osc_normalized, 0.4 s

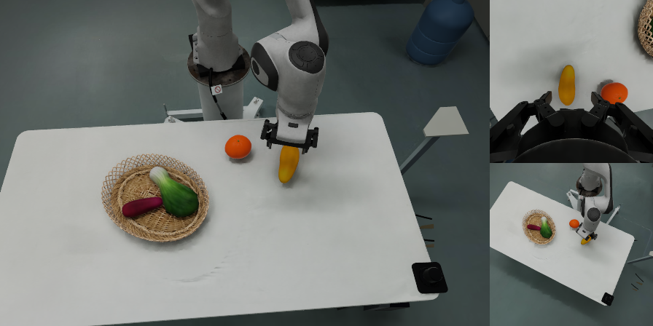R 498 77 122, 1 0 -100, -46 -89 -1, 85. Camera 905 -168 887, -45 14 -88, 28 96 1

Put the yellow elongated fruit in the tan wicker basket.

[-0.006, 0.069, -0.167, 0.006, -0.002, 0.008, -1.00]
